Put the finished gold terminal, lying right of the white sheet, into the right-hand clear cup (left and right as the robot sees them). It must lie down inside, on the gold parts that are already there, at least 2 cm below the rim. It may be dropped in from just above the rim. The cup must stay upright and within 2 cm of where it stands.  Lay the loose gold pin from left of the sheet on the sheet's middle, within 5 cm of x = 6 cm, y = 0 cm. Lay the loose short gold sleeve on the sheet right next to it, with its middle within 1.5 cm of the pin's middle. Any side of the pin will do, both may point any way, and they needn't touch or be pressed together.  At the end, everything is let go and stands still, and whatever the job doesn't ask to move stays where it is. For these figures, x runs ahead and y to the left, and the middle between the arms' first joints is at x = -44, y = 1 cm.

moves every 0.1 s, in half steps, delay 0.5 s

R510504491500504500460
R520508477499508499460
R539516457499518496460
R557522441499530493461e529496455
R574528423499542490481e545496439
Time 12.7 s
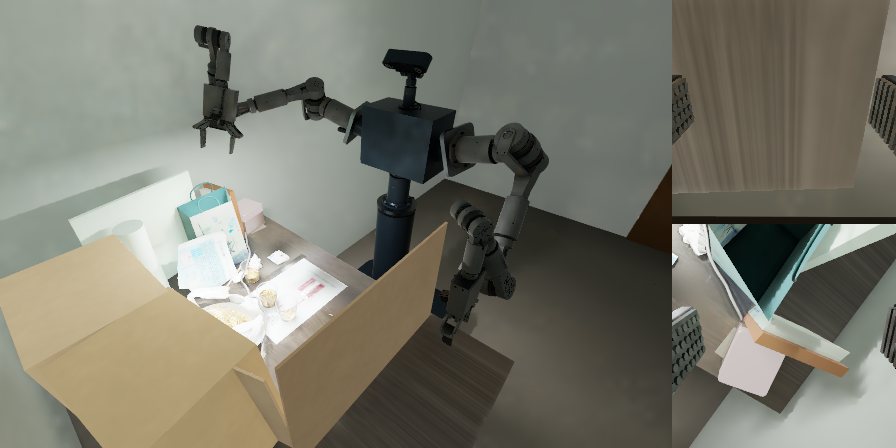C535 R407607500479596480402480507083e404592542 L583682381504600500567497575082e614659402

R542516454500528494495e528496462 Le500500500
R554520449499528493500
R568536429498554489500
R577546421501558486500
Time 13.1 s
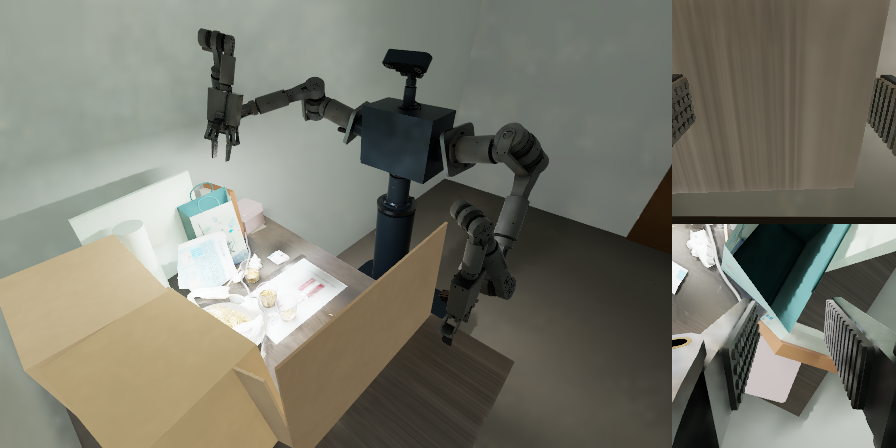C535 R414610493479596482403482518027e408593536 L583682381504600500567497575082e614659402

R571556429501558486500e561524448
R565566434499560484500e553532461
R551580443501560486500
R548590449501558486500
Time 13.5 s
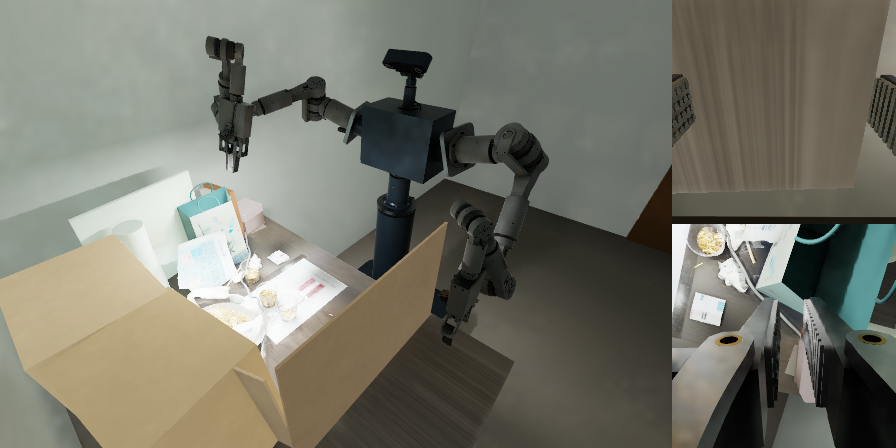C535 R426615481481597488412488546012e416592525 L583682381504600500567497575082e614659402

R539606457501558486500
R529618463499558487500
R517620474499550487500
R508618482501540489500
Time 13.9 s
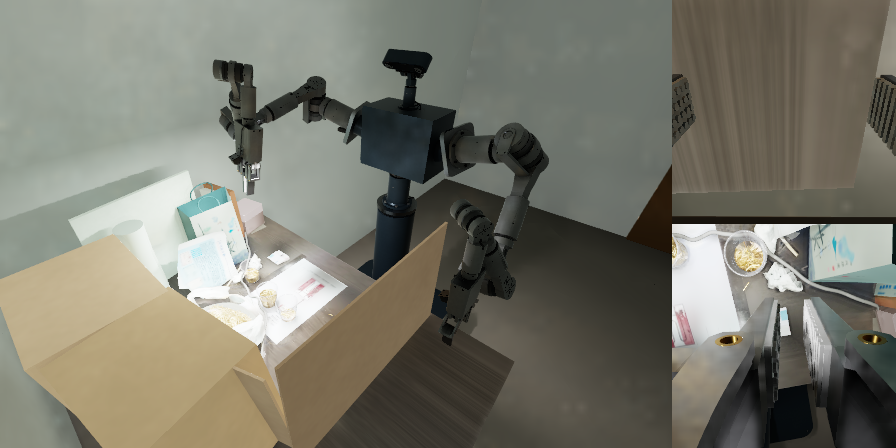C535 R439627466487599496442496581012e430599514 L583682381504600500567497575082e614659402

R502606490500522494500
R500592494500506497500
R499574496
R500560497
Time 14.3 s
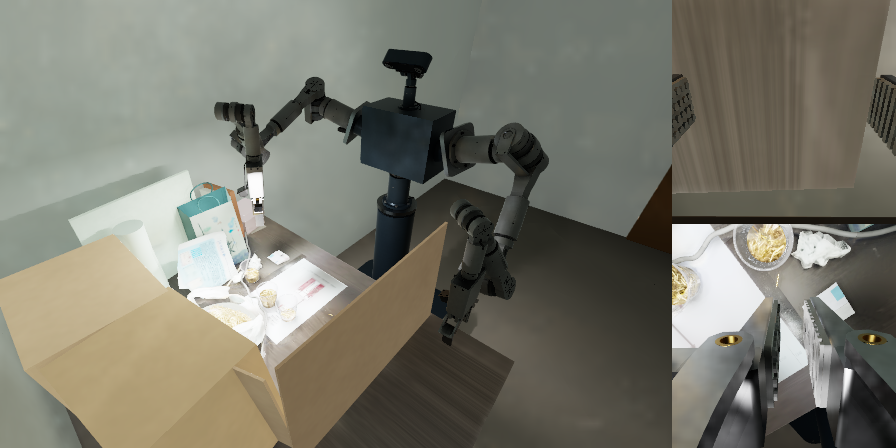C535 R446650457496600499482500598012e439614511 L583682381504600500567497575082e614659402

R500542497
R499526499
R499514499
R500504497
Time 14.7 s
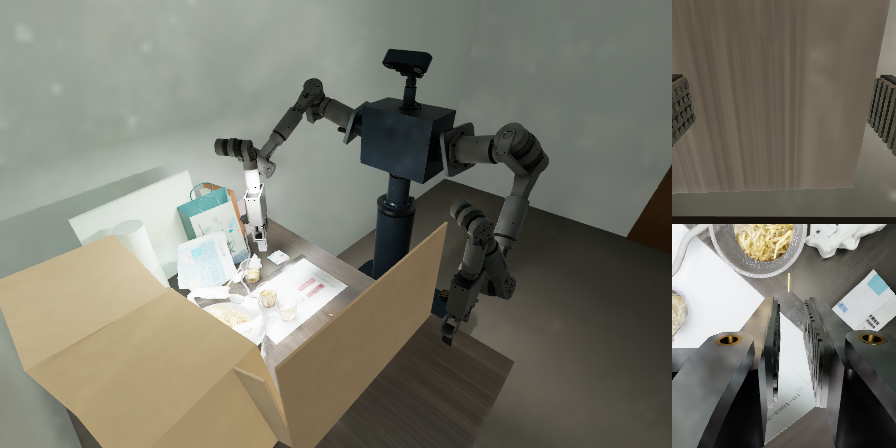C535 R447671454500600499496501600012e442627515 L583682381504600500567497575082e614659402

hold
hold
hold
hold
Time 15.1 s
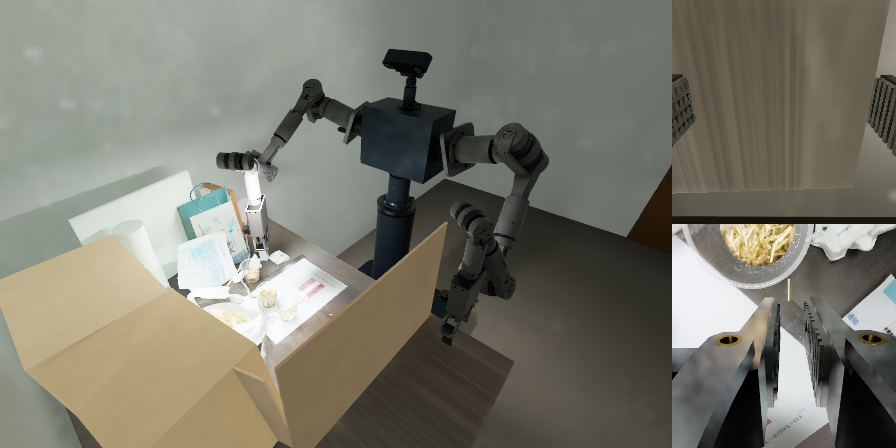C535 R447679454501600500497500600012e443631517 L583682381504600500567497575082e614659402

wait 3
R501510501
R504520502
R507538505
R510552505
R508550506
R504542504
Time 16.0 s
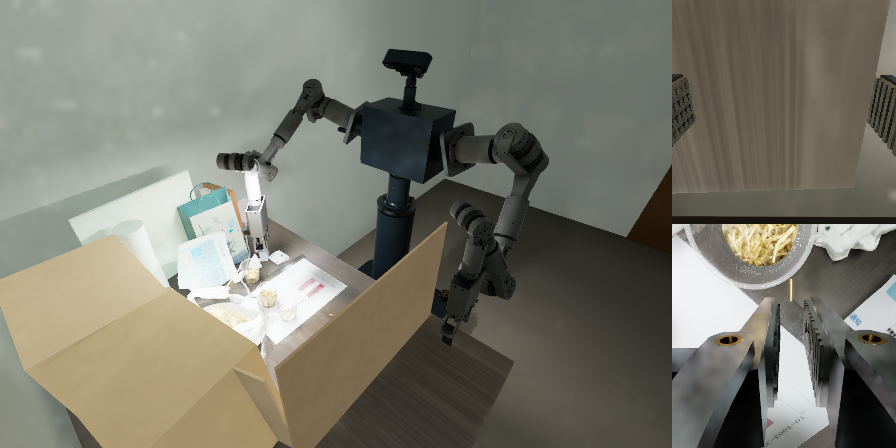C535 R447679454501600499497501600012e443631518 L583682381504600500567497575082e614659402

R501528501
R501518501
R501508501
hold
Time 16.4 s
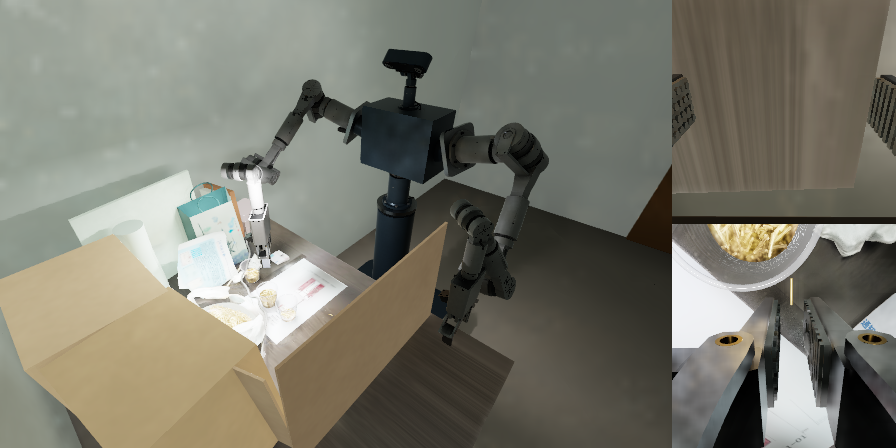C535 R448688454500600499497501600012e444635520 L583682381504600500567497575082e614659402

hold
hold
R500502500
R499504501
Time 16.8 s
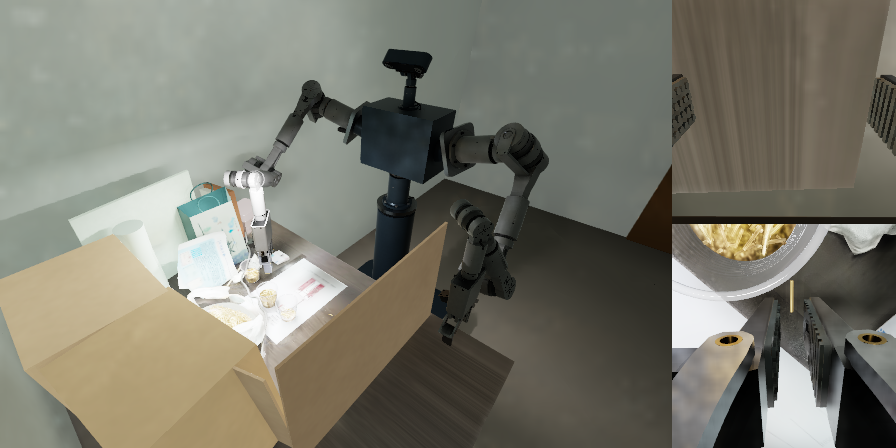C535 R448693454500600499497501600012e445638521 L583682381504600500567497575082e614659402

R499506501
R500506500
R500504500
R500502503
R500504503
R500506500
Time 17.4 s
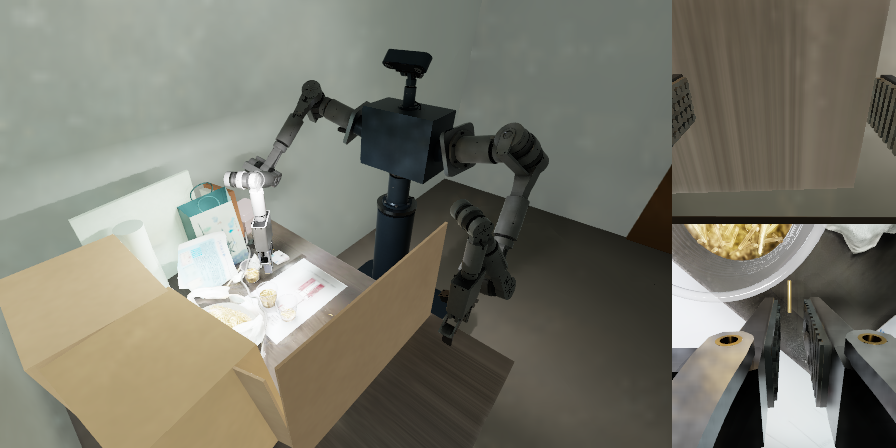C535 R448693455501600499497501600012e445639522 L583682381504600500567497575082e614659402

hold
R500502500
R500504500
hold
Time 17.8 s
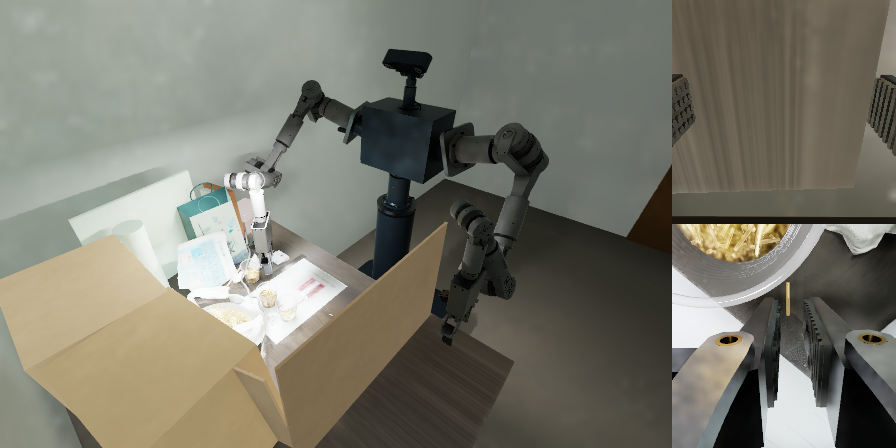C535 R448694455501600499497501600012e445639522 L583682381504600500567497575082e614659402

R500504500
R500504500
hold
R500504500
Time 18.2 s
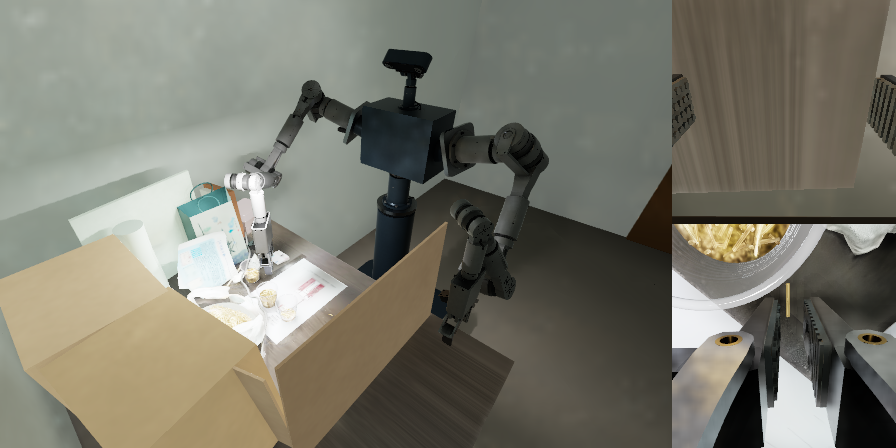C535 R448695455500600499497501600012e445639522 L583682381504600500567497575082e614659402

R500506500
hold
R500502500
R500504500
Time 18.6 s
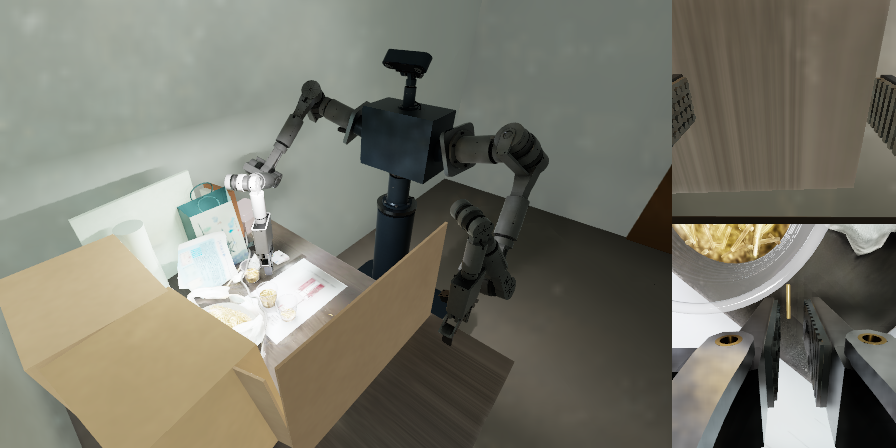C535 R448696455500600499497501600012e445640522 L583682381504600500567497575082e614659402

hold
R500504500
R500504500
hold
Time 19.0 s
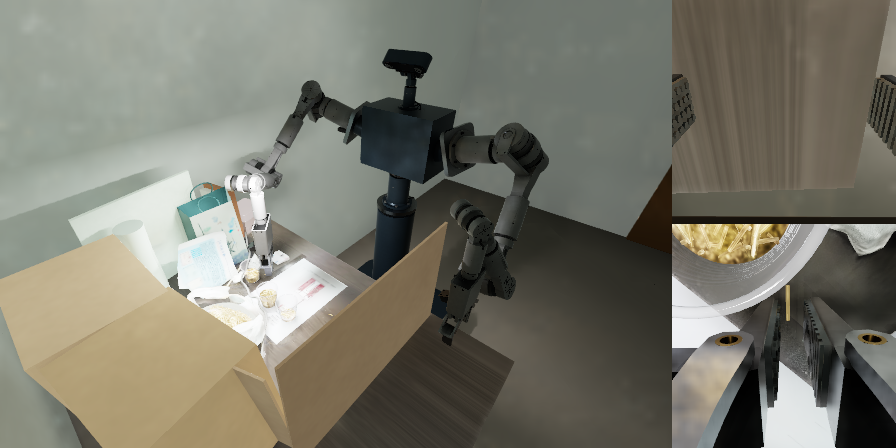C535 R448696455500600499497501600012e446640523 L583682381504600500567497575082e614659402

R500504500
R500504500
R500500500
hold
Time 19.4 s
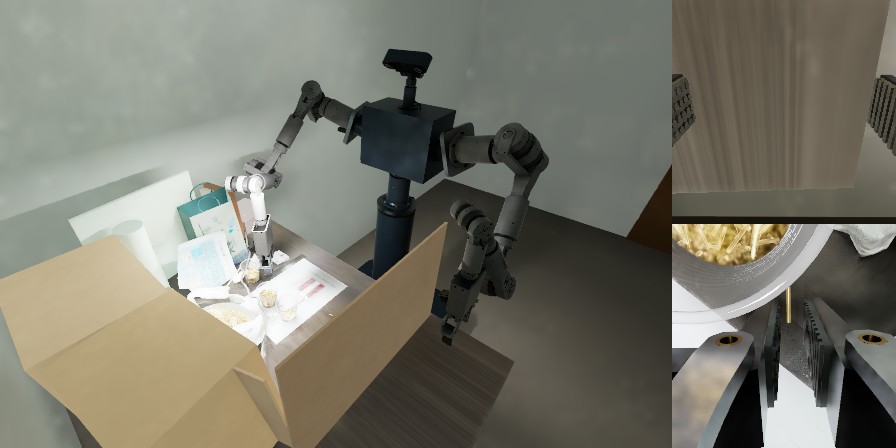C535 R448697455500600499497501600012e446640523 L583682381504600500567497575082e614659402

R500498500
hold
hold
hold
R499502501
R501502501500500500487
R500500500500500500487
R500500500500500500493
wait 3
R503500503500506500500
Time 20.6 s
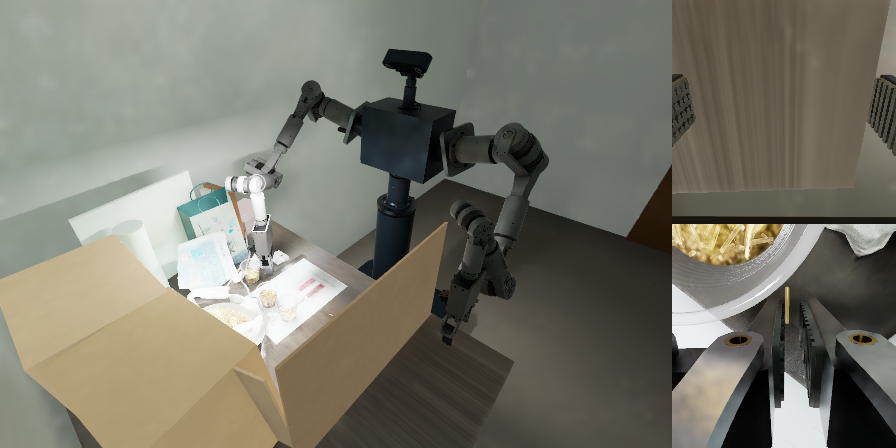C535 R448697455500600499497501600004e446641523 L583682381504600500567497575082e614659402

R507500507500512500500
R511498512500526500500
R515498516500538500500
R515500514500528500500
R511500509500514500500
R505500503500506500500
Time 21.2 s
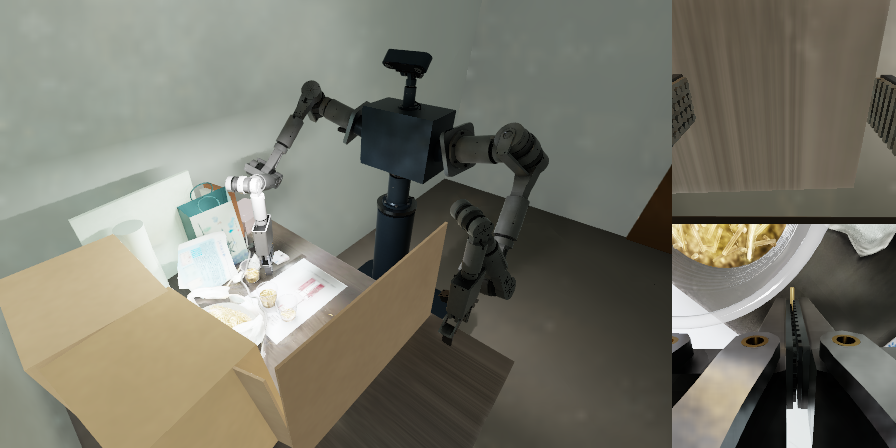C535 R448697455500600499500501600001e446641523 L583682381504600500567497575082e614659402

hold
hold
hold
R500500500500500500530
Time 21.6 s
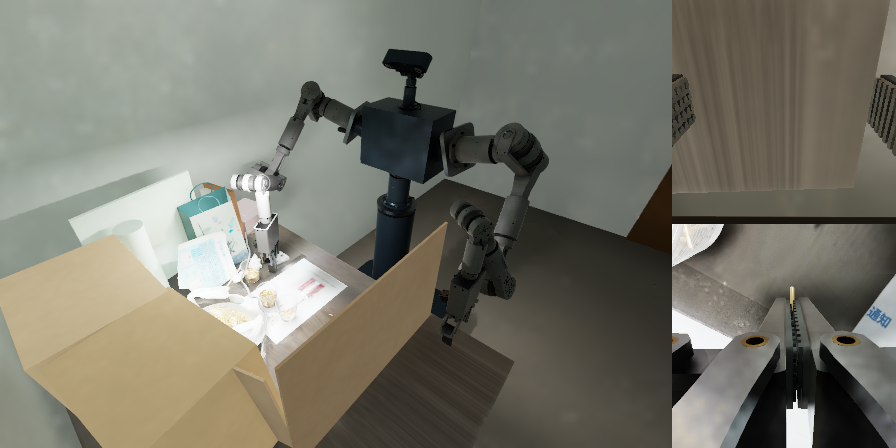C535 R451697458500600499521501598001e449644524 L583682381504600500567497575082e614659402

R500500500500500500530
R500498500500500500525
R500500500500500500508
hold
hold
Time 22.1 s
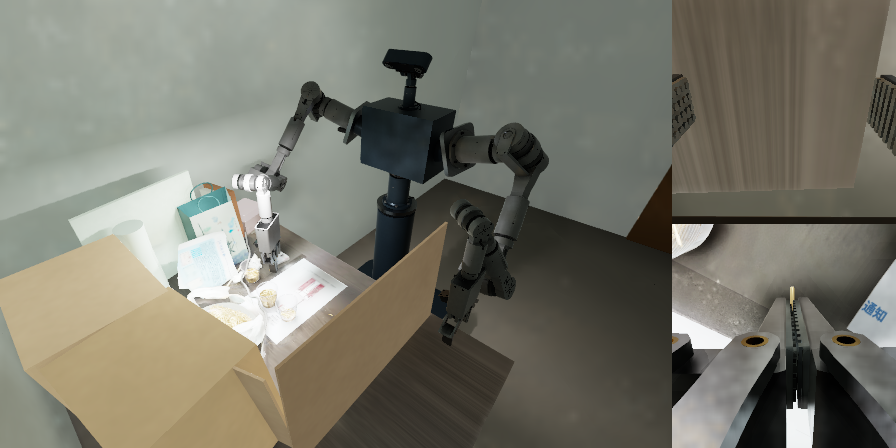C535 R451697459499600499522501597002e449645525 L583682381504600500567497575082e614659402

hold
R500488500500494500500
R500476500500488500500
R499476499500462500500
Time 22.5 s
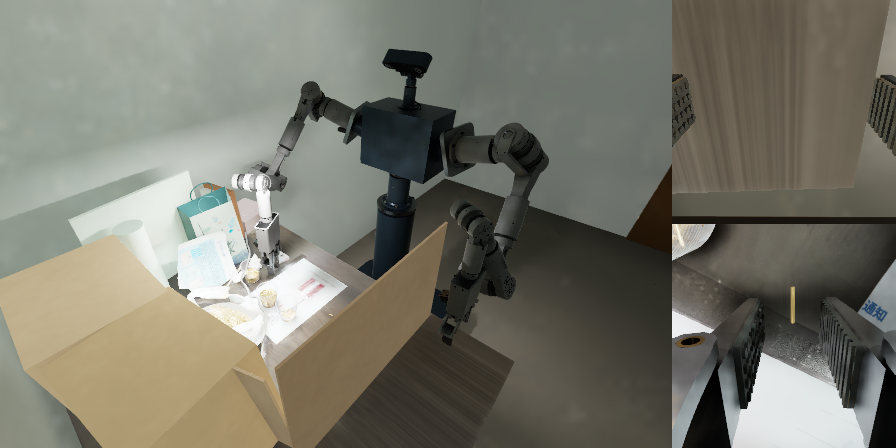C535 R451697459500600499522501597029e449645525 L583682381504600500567497575082e614659402

R499480499500438500500
R496482501499436501500
R496484501499434501500
R496488501501434501500
R494488500501436501500
R496486501500434500500
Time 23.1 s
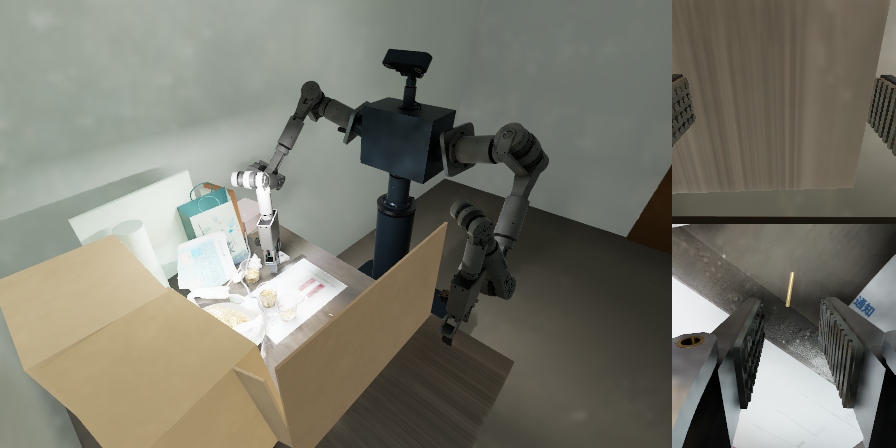C535 R453694459501600500501500600029e447643524 L583682381504600500567497575082e614659402

R496486501500434500500
R491496502499436501500
R493506504500434500500
R494516505500440500500
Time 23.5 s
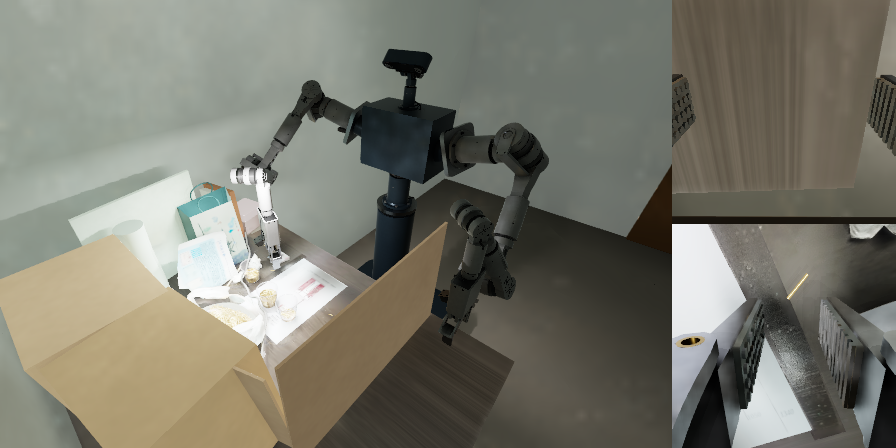C535 R453691459501600500451500587029e441638524 L583682381504600500567497575082e614659402

R494524505500448500500
R497524503501472501500
R499522501
R500512500
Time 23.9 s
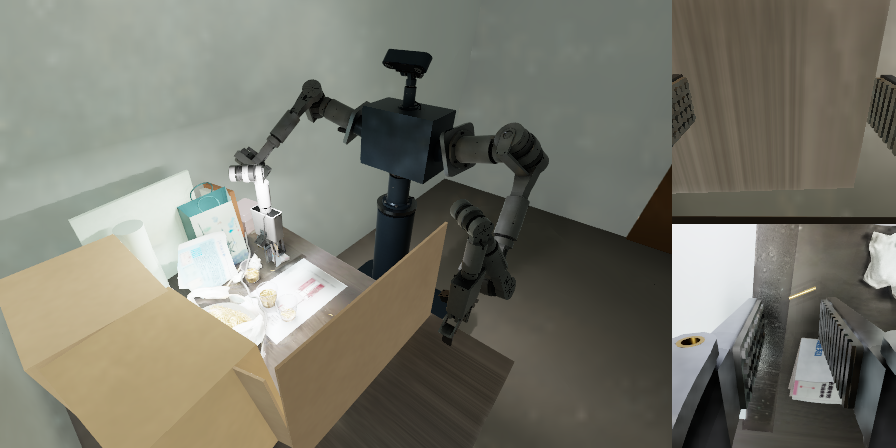C535 R452689459501600500414501550029e435633525 L583682381504600500567497575082e614659402

hold
hold
hold
R499502501
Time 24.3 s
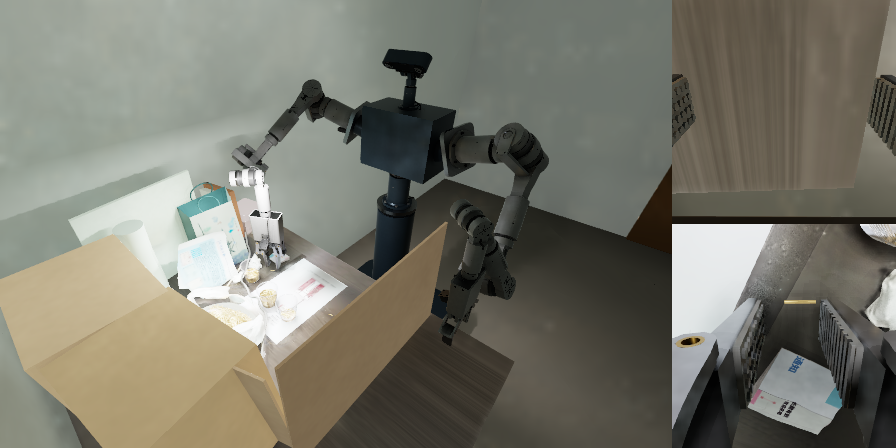C535 R451693459500600500403501522029e433632526 L583682381504600500567497575082e614659402

R499504501
R499504501
R499504501
R499504501
R497506500
R497506500
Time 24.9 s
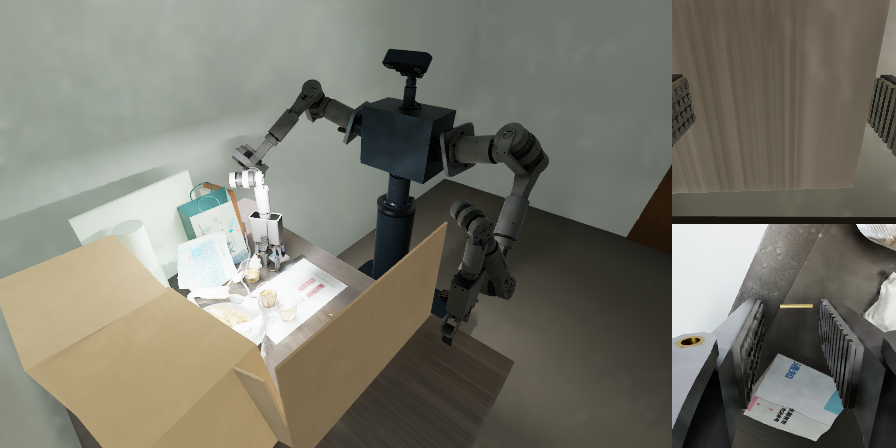C535 R451694459500600500403500523029e433632527 L583682381504600500567497575082e614659402

R499504501
R499504501
R499504501
R500504500
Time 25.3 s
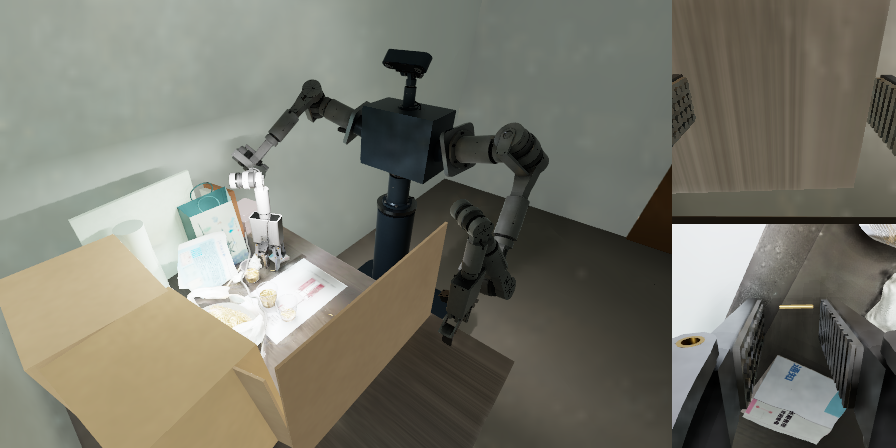C535 R451695459500600500403500523029e433633527 L583682381504600500567497575082e614659402

R500504500
R500504500
R499504501
R499504501
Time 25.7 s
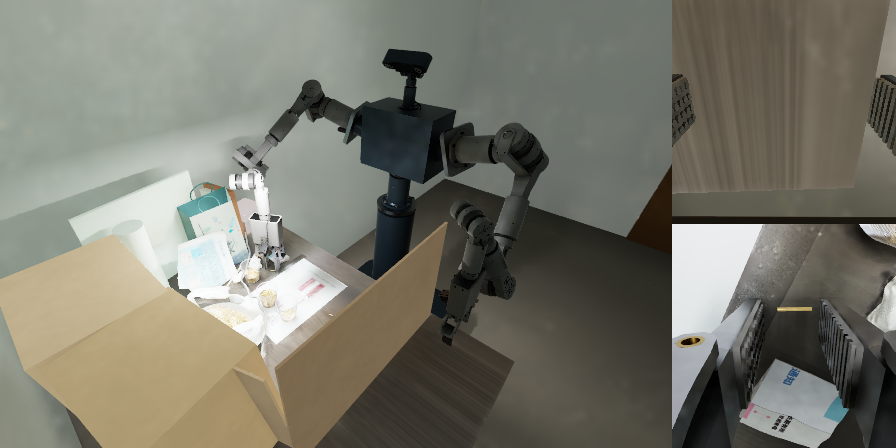C535 R450696459500600500403500523029e433633527 L583682381504600500567497575082e614659402

hold
R500504500
R500504500
R500504500
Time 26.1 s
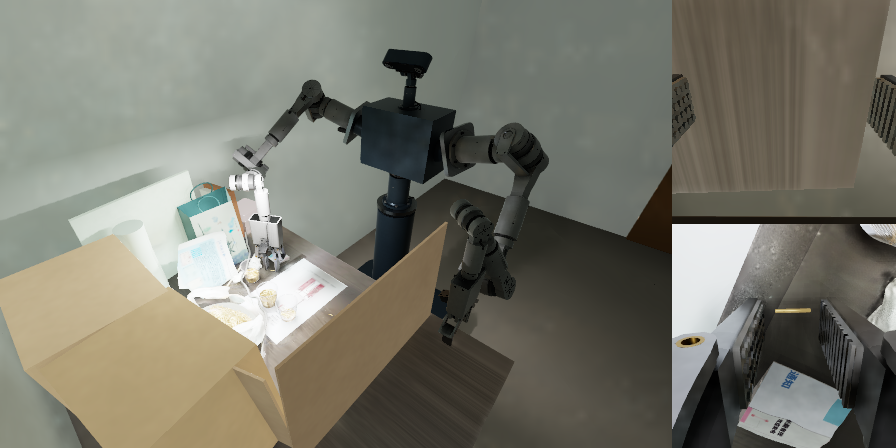C535 R450697459500600500403500523029e433633527 L583682381504600500567497575082e614659402

R499504499
R500500500
hold
hold
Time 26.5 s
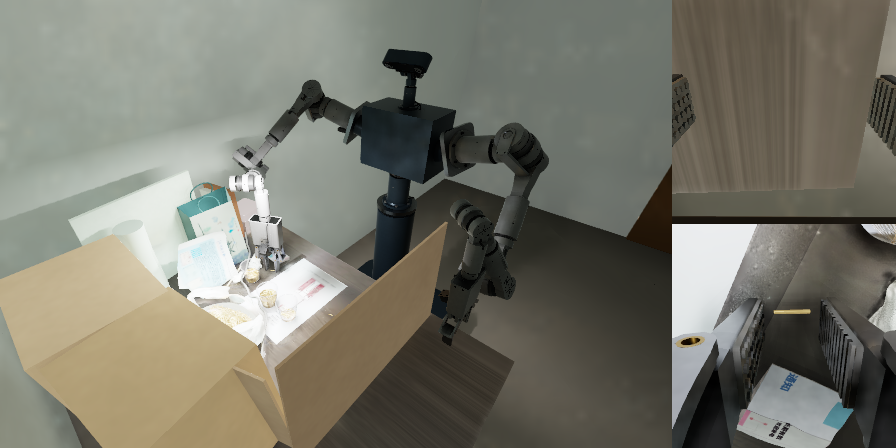C535 R450697459500600500403500523029e433634528 L583682381504600500567497575082e614659402

R499498501
R500496503
hold
R499502501
hold
R500502500500500500495
R500500500500500500495
R500500500500500500495
R500502500500500500495
R500502500500500500495
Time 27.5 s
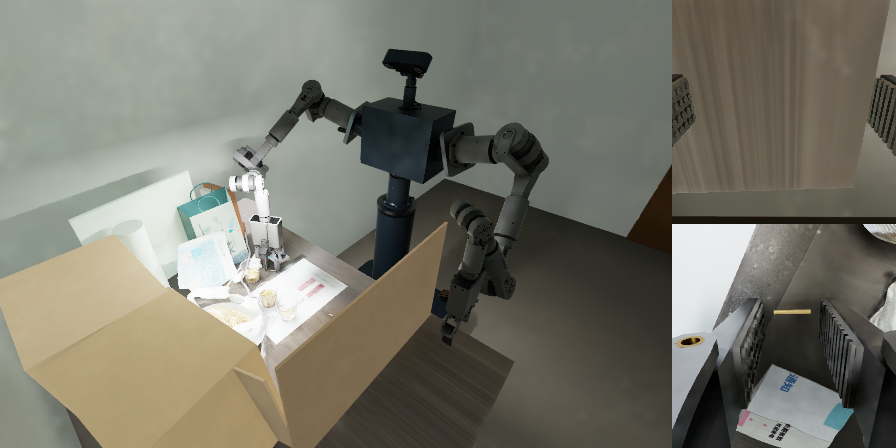C535 R450697459500600500403500523029e433634528 L583682381504600500567497575082e614659402

R500500500500500500495
R499500501500500500495
R500500500500500500495
R500502500500500500495
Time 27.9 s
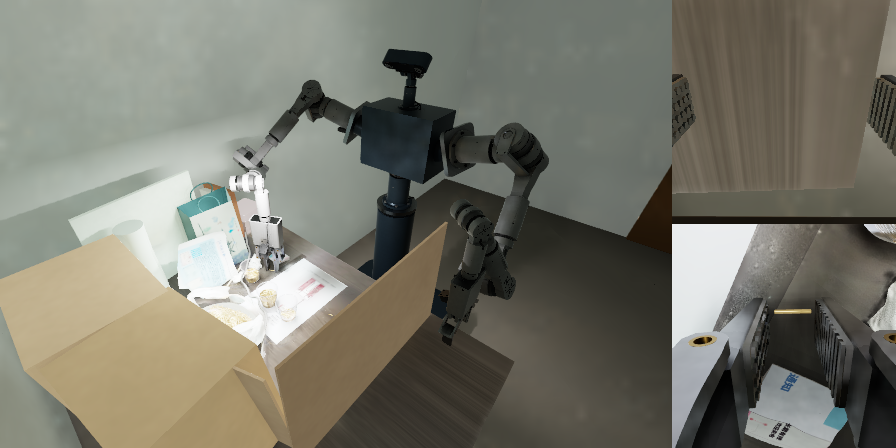C535 R450697459500600499403500523024e433634528 L583682381504600500567497575082e614659402

R500502500500500500495
R500500500500500500495
R500500500500500500495
R500500500500500500509
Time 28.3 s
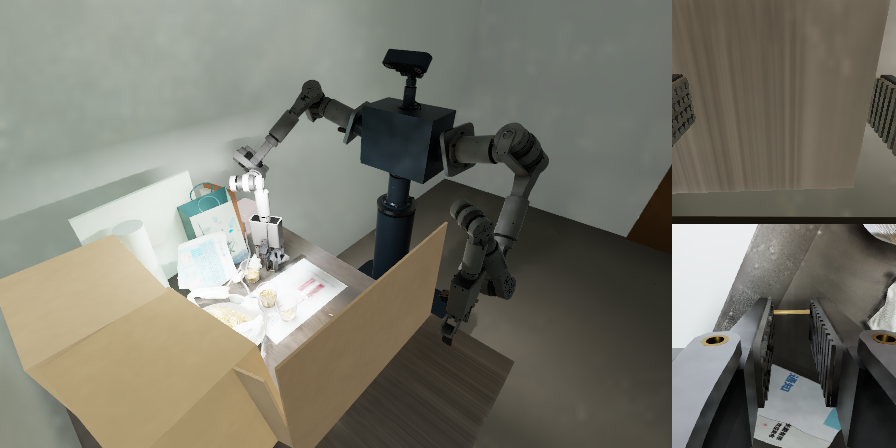C535 R450697459500600499403500523018e433634528 L583682381504600500567497575082e614659402

hold
hold
hold
R500490500
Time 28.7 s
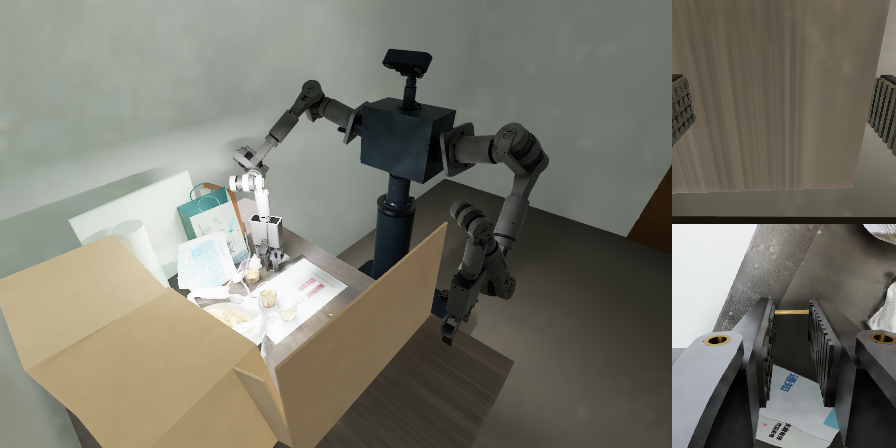C535 R450697459500600499403500523017e433634528 L583682381504600500567497575082e614659402

R500480500
R499458499
R499440499
R497424497
R497414497500498500500
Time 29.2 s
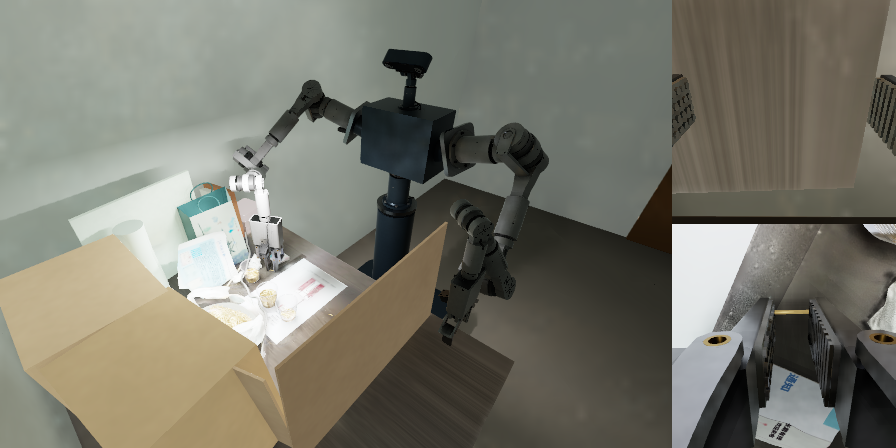C535 R450697460500600500403500523017e433634528 L583682381504600500567497575082e614659402

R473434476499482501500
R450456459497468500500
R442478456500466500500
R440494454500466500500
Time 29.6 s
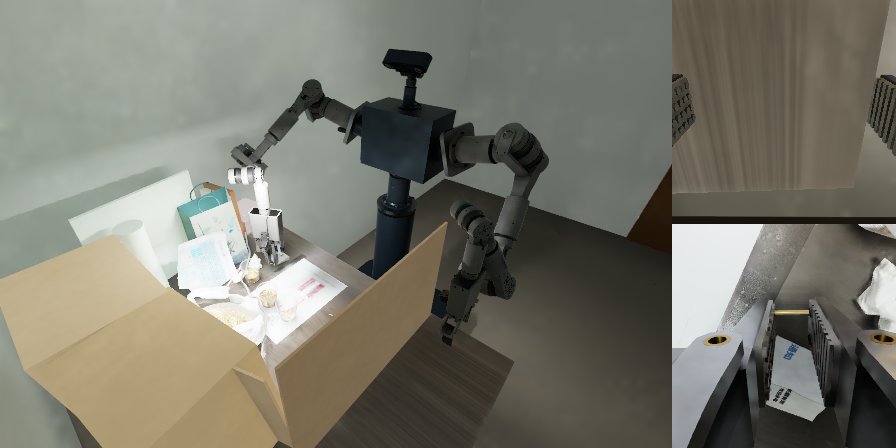C535 R451689461501600501402501522017e432630526 L583682381504600500567497575082e614659402

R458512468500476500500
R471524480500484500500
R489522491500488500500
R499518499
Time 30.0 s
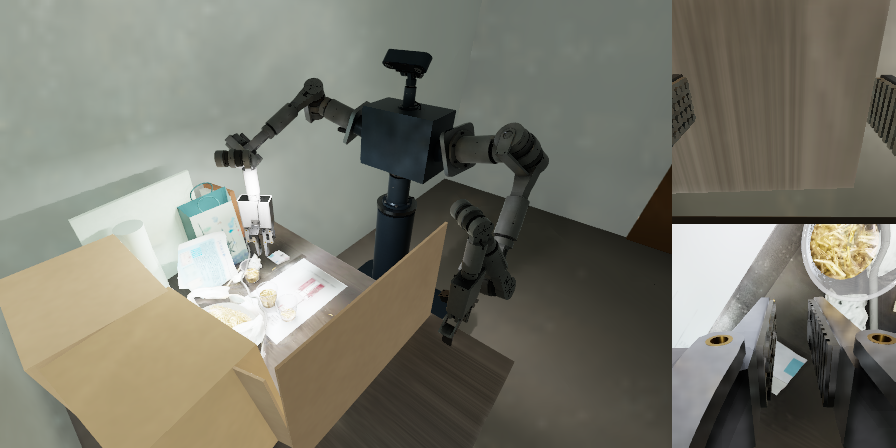C535 R444676455501600500400501505017e429620521 L583682381504600500567497575082e614659402

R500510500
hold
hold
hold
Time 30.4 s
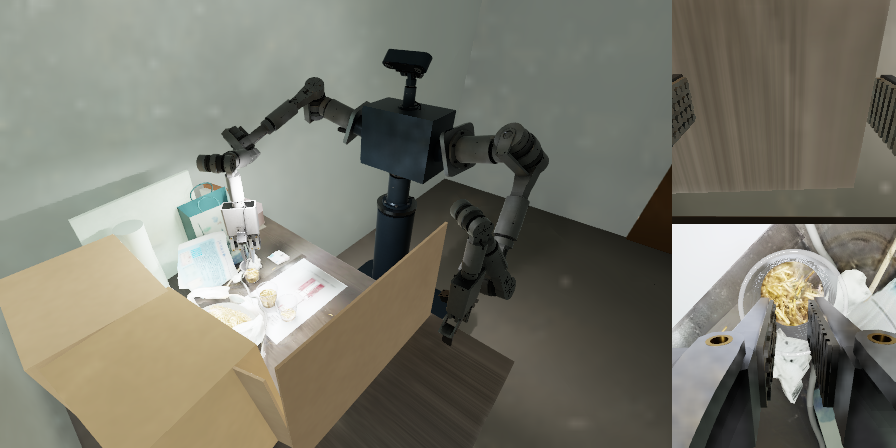C535 R435678448501600500401501488017e429614519 L583682381504600500567497575082e614659402

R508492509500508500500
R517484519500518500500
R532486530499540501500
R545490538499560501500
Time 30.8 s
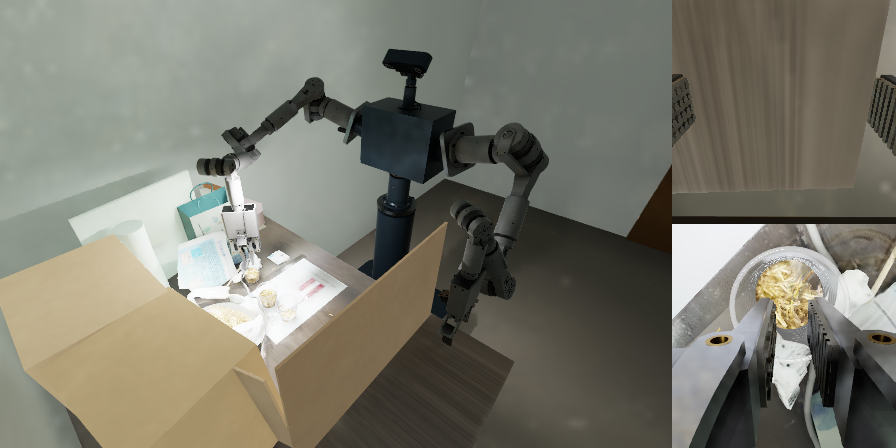C535 R435680448501600500401501487017e429615519 L583682381504600500567497575082e614659402

R549498537500564500500
R548506535500562500500
R538536528499552499500
R527564519499546499500
R513566512501524499500
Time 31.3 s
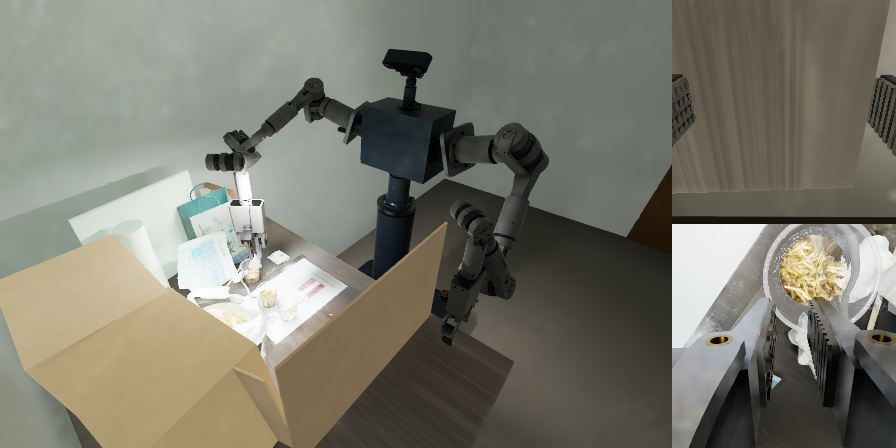C535 R441678454500600500401500511017e429619521 L583682381504600500567497575082e614659402

R507560505
R500540503
R500526503
R500512500
